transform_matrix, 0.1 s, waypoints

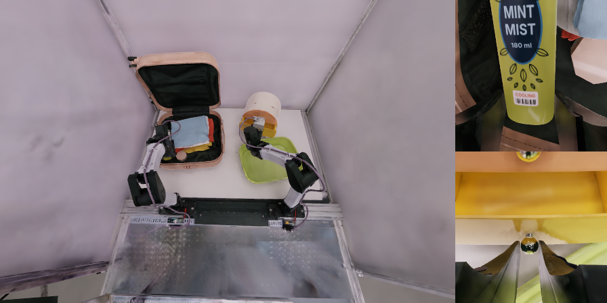R 438 -145 142, 91 -28 -32, -29 -96 2, 16. L 281 388 105, 35 28 -89, 28 -94 -18, 44. Camera -165 19 969, 49 1 -87, 2 -100 0
right matrix: 0.308 -0.290 0.906 0.438 -0.072 -0.957 -0.282 -0.145 0.949 0.022 -0.316 0.142; gripper: 0.016
left matrix: 0.893 0.280 0.353 0.281 0.184 -0.942 0.280 0.388 0.411 -0.185 -0.893 0.105; gripper: 0.044

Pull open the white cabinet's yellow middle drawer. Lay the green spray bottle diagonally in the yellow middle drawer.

right matrix: 0.313 -0.281 0.907 0.396 -0.080 -0.960 -0.270 -0.132 0.946 0.012 -0.323 0.147; gripper: 0.000
left matrix: 0.890 0.284 0.357 0.284 0.179 -0.937 0.299 0.379 0.420 -0.202 -0.885 0.165; gripper: 0.000
